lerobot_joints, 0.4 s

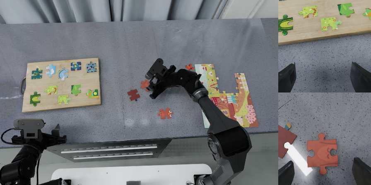R joints 17 105 -79 33 44 -54, 408 -95 52, 33 48 -81, 81 -58 -1, 65. L joints 14 37 -34 -14 47 18, 207 306 105, 72 1 -69, -2 -100 -3, 69. Camera -1 4 859, 41 -4 -91, -3 -100 3
{"right_j1.pos": 16.7, "right_j2.pos": 105.0, "right_j3.pos": -79.4, "right_j4.pos": 32.8, "right_j5.pos": 44.4, "right_j6.pos": -53.5, "right_grip.pos": 62, "left_j1.pos": 14.4, "left_j2.pos": 36.5, "left_j3.pos": -34.2, "left_j4.pos": -13.7, "left_j5.pos": 47.5, "left_j6.pos": 17.8, "left_grip.pos": 66}

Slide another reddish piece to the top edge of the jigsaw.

{"right_j1.pos": 18.6, "right_j2.pos": 107.4, "right_j3.pos": -76.0, "right_j4.pos": 35.7, "right_j5.pos": 37.5, "right_j6.pos": -56.4, "right_grip.pos": 62, "left_j1.pos": 13.7, "left_j2.pos": 40.5, "left_j3.pos": -34.2, "left_j4.pos": -12.8, "left_j5.pos": 47.4, "left_j6.pos": 16.6, "left_grip.pos": 67}
